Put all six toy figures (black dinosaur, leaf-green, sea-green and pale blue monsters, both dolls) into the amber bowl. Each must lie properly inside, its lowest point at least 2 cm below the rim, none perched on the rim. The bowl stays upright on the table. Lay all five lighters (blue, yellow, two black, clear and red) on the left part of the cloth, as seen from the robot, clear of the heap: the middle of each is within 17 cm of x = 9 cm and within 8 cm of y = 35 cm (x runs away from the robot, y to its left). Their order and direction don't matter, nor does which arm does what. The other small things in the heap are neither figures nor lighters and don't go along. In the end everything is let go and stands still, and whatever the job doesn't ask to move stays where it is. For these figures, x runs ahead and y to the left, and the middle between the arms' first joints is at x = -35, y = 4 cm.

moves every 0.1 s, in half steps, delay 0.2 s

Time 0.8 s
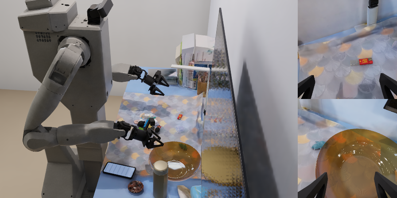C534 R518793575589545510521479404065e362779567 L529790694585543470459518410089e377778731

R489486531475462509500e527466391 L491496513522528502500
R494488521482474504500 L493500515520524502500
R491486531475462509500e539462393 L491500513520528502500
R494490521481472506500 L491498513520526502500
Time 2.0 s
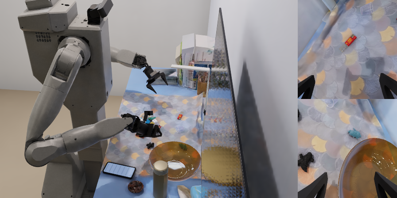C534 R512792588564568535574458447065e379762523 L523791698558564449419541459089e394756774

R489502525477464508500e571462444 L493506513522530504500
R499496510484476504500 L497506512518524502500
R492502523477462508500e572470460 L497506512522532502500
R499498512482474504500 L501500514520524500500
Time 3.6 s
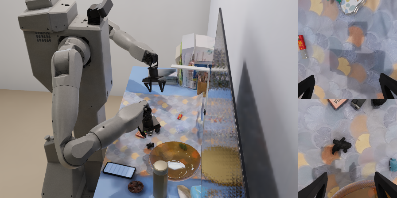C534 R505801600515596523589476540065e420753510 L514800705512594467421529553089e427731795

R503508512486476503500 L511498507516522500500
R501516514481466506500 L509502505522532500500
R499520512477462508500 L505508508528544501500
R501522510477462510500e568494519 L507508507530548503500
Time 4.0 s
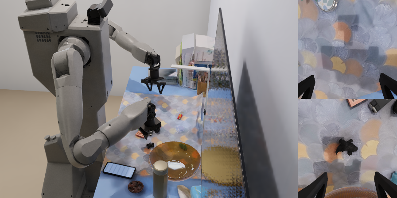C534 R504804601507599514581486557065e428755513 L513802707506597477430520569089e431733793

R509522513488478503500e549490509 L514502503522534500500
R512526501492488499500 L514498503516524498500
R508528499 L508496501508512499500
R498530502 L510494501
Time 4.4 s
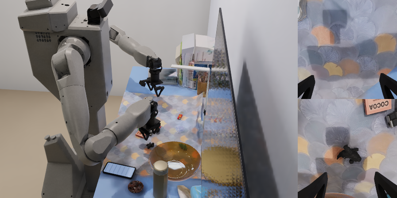C534 R504810604499600501566500575065e438756517 L511805708499600497456502590089e437739789

R493520507e508492495 L508496503e511488505
R491510507e508490495 L506496503e511486505
L509492507
R506492499 L509492505
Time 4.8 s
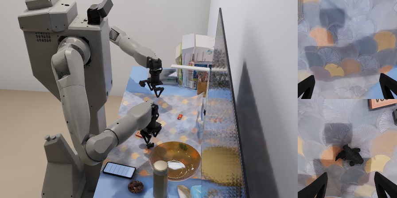C534 R504815604499600500565501576065e438755517 L511806708499600499461500592089e439740788

R502498500 L504498502
hold
hold
hold
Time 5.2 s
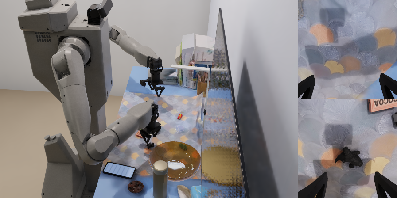C534 R504814604499600500565501576065e439755517 L513805708500600499460501592089e439739788

hold
R500504502500510500500
R503508506500520500500
R499520508502534502500
R497530508502542502500e497512510
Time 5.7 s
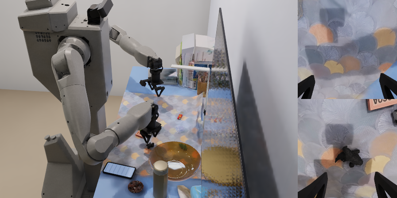C534 R505814603500600499568500573065e439755517 L513805709500600499460501592089e440739788

R491532509500538502500e499508506
R492524505500528502500
R499522506502516502500
R498530504
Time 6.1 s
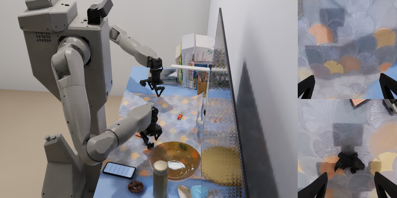C534 R505819603500600499585500553065e438757518 L513805709500600499460500592089e440739788

R492536503
R490534505e502502504
R491530507e506500501
R494522505
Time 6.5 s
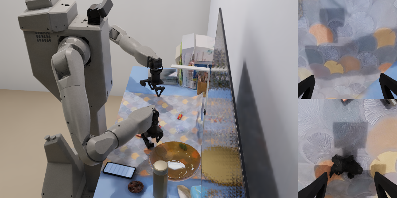C534 R506824603501600500588499548065e438758519 L513805709500600499460500592089e440739788

R506510501
R504508504
R502506504500500498460
R502506504500500498460
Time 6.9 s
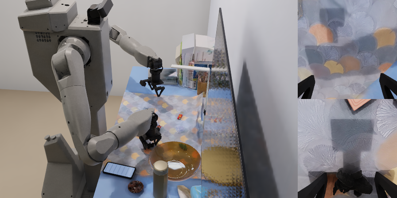C534 R504828604498600500588501548065e438758520 L513805709500600499460500592089e440739788

R502504504500500500460
R496504502500500502460
R496504502500500502460
R496504502500500502460
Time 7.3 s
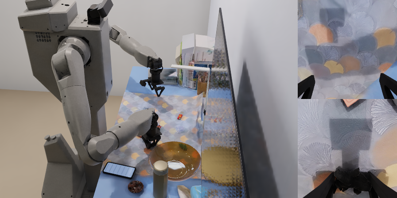C534 R505828604500600500588500548045e438758520 L513805709500600499460500592089e440739788

R498492502
R498480502
R500456502
R502436502
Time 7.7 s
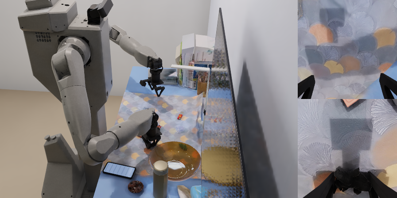C534 R505828604499600500588501548045e439758520 L513805709500600499460500592089e440739788

R504434500e520468478
R508442495e522466478
R509464493
R504486496
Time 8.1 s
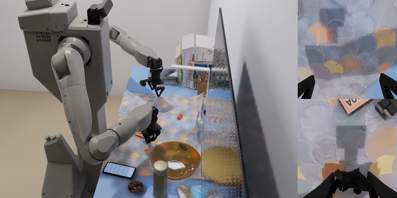C534 R504818605499600501588501548045e441755518 L513805709500600499460500592089e440739788

hold
R494500501
R496500500
R496500500
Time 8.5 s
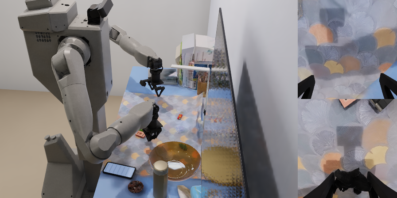C534 R506814604500600500588500548045e443753516 L513805709500600499460500592089e440739788

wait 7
R502486496500496500490
R505474491502494500490
R515450474502490500490
R526432461502486500490
R549422431502480498490e513426450
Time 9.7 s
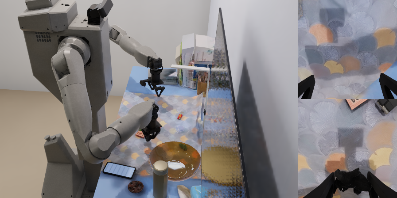C534 R504813603497600501586502551045e442751515 L513805709500600499460500592089e440739788

R559428407502476498490e506416443
R570454380502476498490
R575484368502478500490
R563532385502478500490
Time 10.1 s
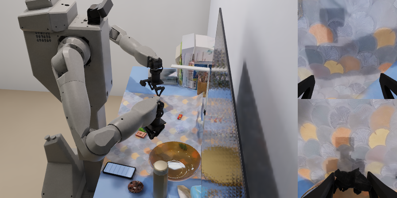C534 R510800592495600504576501565045e443740507 L513805709500600499460500592089e440739788

R543566411502478502490
R521586448502480504490
R509590473502484504490
R506576495502488504490
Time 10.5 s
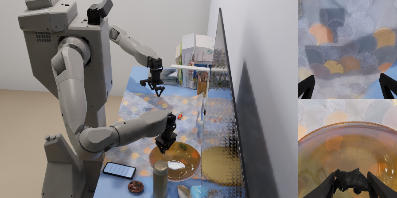C534 R523806569495600504566500575045e440734502 L513805709500600499460500592089e440739788

R504562504502492502490
R505542506
R502530504
R502514504500500500514
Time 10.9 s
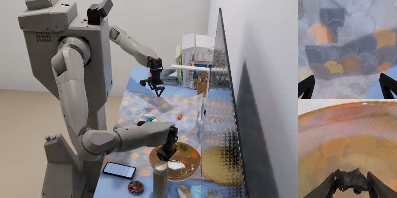C534 R524821566493600505560501580045e441738505 L513805709500600499460500592089e440739788

R502506504500500500514
R504500504500498500513
R502500504
R504498504
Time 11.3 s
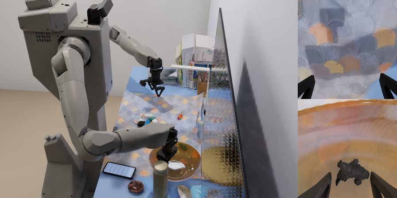C534 R524823567493600505560500580055e441739505 L513805709500600499460500592089e440739788

R502498504
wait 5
R500486500
R502470502
R511444509498500498500
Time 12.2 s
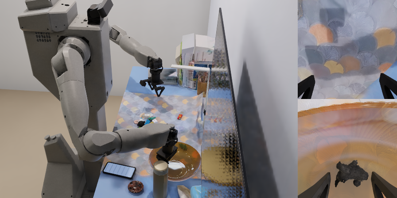C534 R524823567492600505559500581057e441739506 L513805709500600499460500592089e440739788

R518422518496498498500
R545414546492494497506
R566418574490490497506
R582446614492486497500
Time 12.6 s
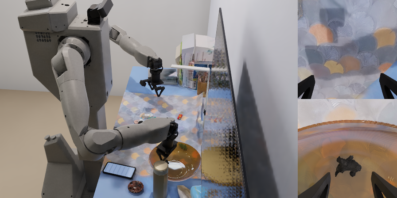C534 R523816569490599503557503582057e442738505 L513805709500600499460500592089e440739788

R588468630492486497500
R585488626490486499500e623514602
R587498626488488501500e626502610
R587504618488488499500e618492611
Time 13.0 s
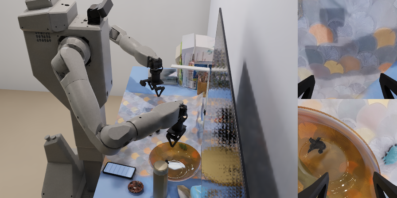C534 R537804587492600494551509586061e461741518 L513805709500600499460500592089e440739788

R588502614490488497500e610488609
R564518576492492497500e576488579
R536536540494494499500e545492548
R511534513
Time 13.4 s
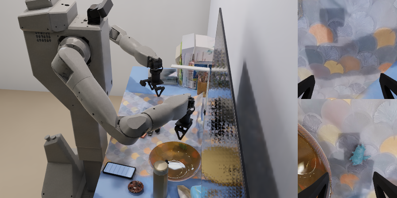C534 R549807604491599487545516588061e477741533 L513805709500600499460500592089e440739788

R499530486
R501516488
R499506494e503490494
Re506488495
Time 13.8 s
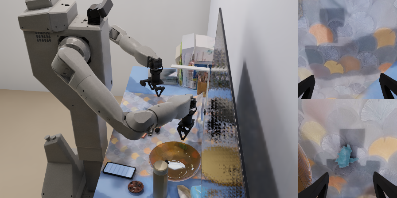C534 R552813608492598484543518589061e482740539 L513805709500600499460500592089e440739788

R502498496
R506494495
R506494497
R504498498
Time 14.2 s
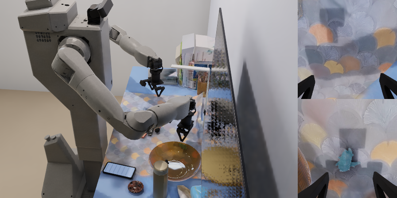C534 R551815607491598484542518589061e482740539 L513805709500600499460500592089e440739788

hold
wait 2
R502514496497510494500
R501528492493520489500
R497536490493518489500
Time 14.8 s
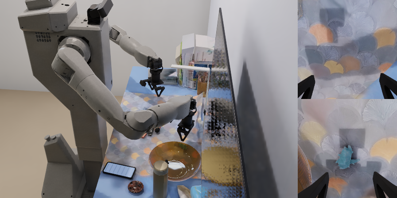C534 R552814607492598484544518588061e482740539 L513805709500600499460500592089e440739788

R489542495495512494500e498504500
R487544495e500500502
R495536492
R506522495
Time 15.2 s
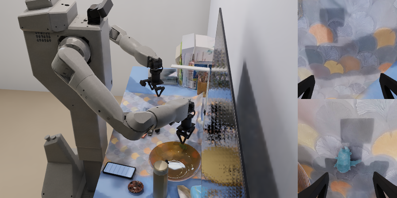C534 R552821605497598481555518582061e481741539 L513805709500600499460500592089e440739788

R502522500
R498520502
R494518505
R492512505500498500460
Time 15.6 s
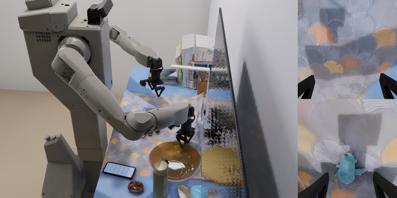C534 R553825603497598481556518581061e481741539 L513805709500600499460500592089e440739788

R494508503500498500460
R496504502500498502460
R496504502500500502460
R494504503500500500460
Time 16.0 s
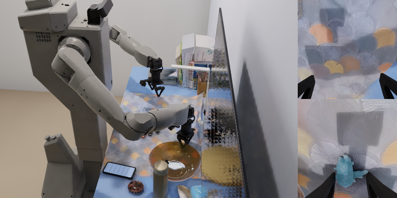C534 R553826603498598481556517581043e481742539 L513805709500600499460500592089e440739788

R496504502500498500460
R494494505
R497482506
R499462508
R503444512
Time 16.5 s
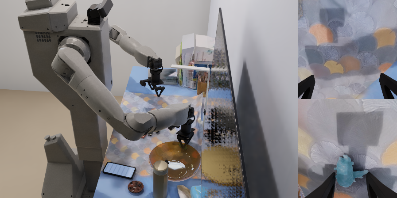C534 R552826603497598481556517581042e481741539 L513805709500600499460500592089e440739788

R509440511e519464490
R515442507e519462490
R514460499
R506484497
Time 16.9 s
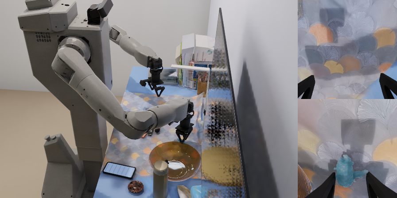C534 R551818607496598481555518582042e483739538 L513805709500600499460500592089e440739788

hold
R496502496
hold
hold
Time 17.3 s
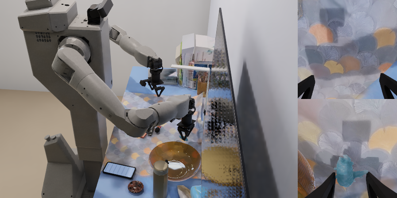C534 R553814607498598481555517582042e484736538 L513805709500600499460500592089e440739788

hold
hold
hold
hold
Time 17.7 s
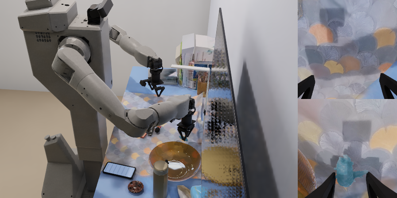C534 R553814606498598481555517582042e484736537 L513805709500600499460500592089e440739788

R500486500
R500472498
R500442484
R503422468504502496490
R505414427507502491490e476436422
R501422389507502491490e456428402
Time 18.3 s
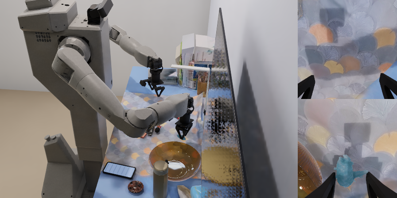C534 R550810606496598481554518582042e483733534 L513805709500600499460500592089e440739788

R493446356505502493490
R488466340505502493490e411452395
R477496337507502493490e397466402
R475512332509502493490e390474409
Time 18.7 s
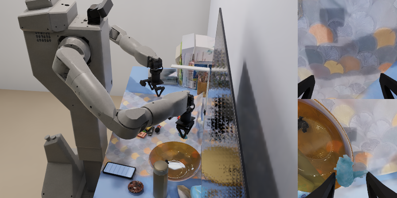C534 R550797591500599486555512583042e477724520 L513805709500600499460500592089e440739788

R474548344509502493490e398490428
R473578354508502495490e408502445
R477594394504502498490
R482598438504502500490
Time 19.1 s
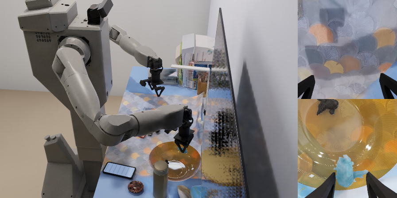C534 R547800563506600493555503583042e459720505 L513805709500600499460500592089e440739788

R493580487
R496564504
R502544504
R505530506
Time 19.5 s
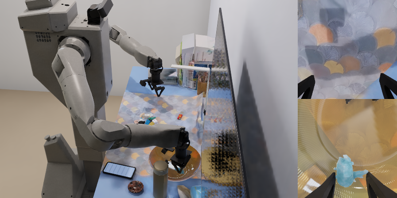C534 R543819549506600494557501582042e452723502 L513805709500600499460500592089e440739788

R504514502500500498514
R504504502500500498514
R504500504502500500513
R504500504
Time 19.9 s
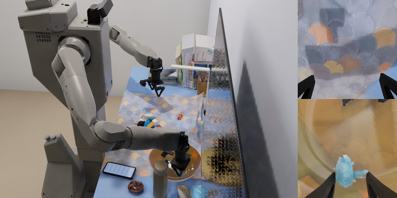C534 R543823549506600495557501582042e452726504 L513805709500600499460500592089e440739788

R504500504
hold
hold
hold
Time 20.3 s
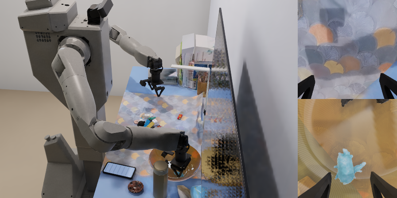C534 R543824550507600495556501583054e452726504 L513805709500600499460500592089e440739788

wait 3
R500484500 L493498487498492502460
R498470500 L485498473496484502460
R492440499 L473496449492470505460
R488416497 L460494424487458509481
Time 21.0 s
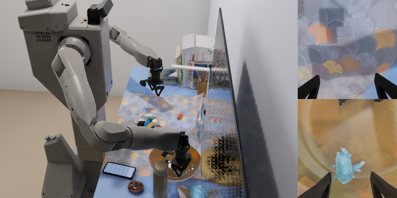C534 R543823550506600495557500582054e452725503 L512805709499600500456500590065e440740788

R463394492 L450496403483450512500e499544470
R439390492 L443498395483446512500e497546468
R399418492 L445496395483444510500
R376444491 L453492394481442508500
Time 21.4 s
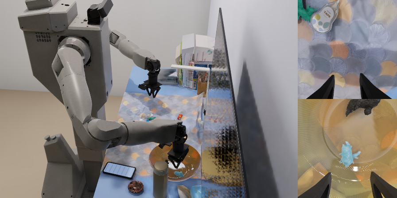C534 R540810552506600496556500583054e449720500 L507804697496600492433503574035e439746784

R360476492e391468461 L449500393481442510500
R355496493e392472469 L437512396483444514500e464564447
R359510494e401472474 L449520411483452512500e458560448
R373506497 L465524431487462507500
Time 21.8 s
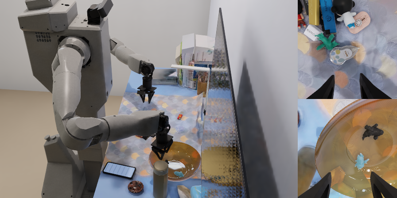C534 R517796552508600496556499583054e430711491 L496803675496597478406503533035e435758775

R405502496 L480534458492476505500
R427500495 L487540475496490504500
R453500495 L497536488e460532464
R466500498 L497530492e460530464
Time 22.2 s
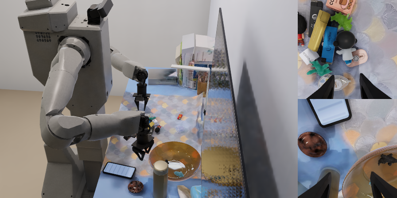C534 R495797552506600496556500583054e415706487 L490808662497595469401500510035e428768766

R482500498 L491518487
R490502497 L487508489
R496502496 L496502500
hold
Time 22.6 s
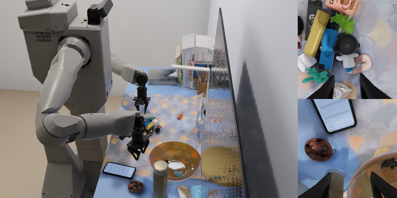C534 R491797553507600496556500583054e411703486 L491812661498595469400501509035e423772761

hold
hold
hold
hold
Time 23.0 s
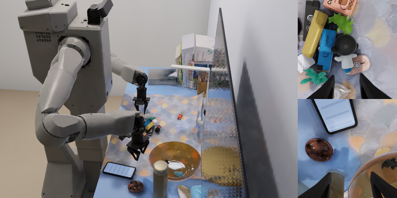C534 R490797552507600496556500583054e411703486 L490812661497595469400500510035e423772761

hold
L500512504500492500500
L501526508500484500500
L496538500500486502500e446524465
L491538489498490502500e447530453
L488532477496494502500
